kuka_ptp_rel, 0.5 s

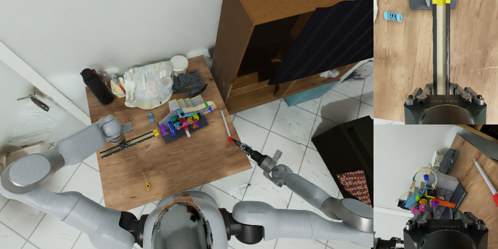R joints -41 -10 -49 113 133 -1 -41, 380 -294 173, 72 65 -26, 2 -38 -92, 33. L joints -73 -48 136 -109 -70 41 34, 409 307 151, 3 3 -100, -94 -35 -4, 36. Camera 78 -21 1264, 36 -2 -93, -8 -100 -1

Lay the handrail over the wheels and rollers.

R: GRIP(33.2)
L: PTP_REL {A1 -0.48, A2 -4.30, A3 1.29, A4 -0.85, A5 -5.50, A6 -2.87, A7 -4.13}
L: GRIP(0.0)
